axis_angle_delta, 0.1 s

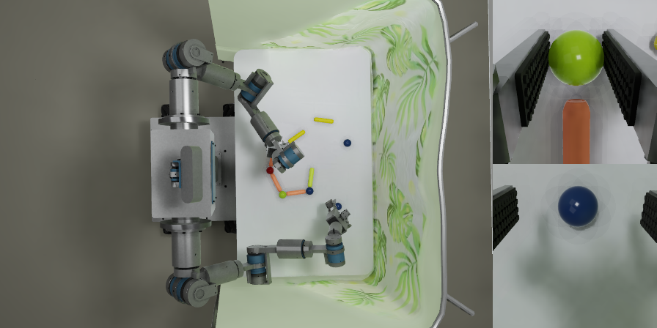R 602 -170 69, 28 21 -94, 59 -80 0, 74. L 341 128 27, 6 31 -95, 98 -19 -1, 33. Camera 163 26 1991, 2 0 -100, 100 -2 2

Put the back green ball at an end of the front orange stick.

right position: 0.2 -0.1 0.3; rotation: 0.13 -0.83 0.55 0.2; gripper: 7.5
left position: 0.0 0.0 -0.3; rotation: 0.16 -0.50 0.85 0.5; gripper: 2.3
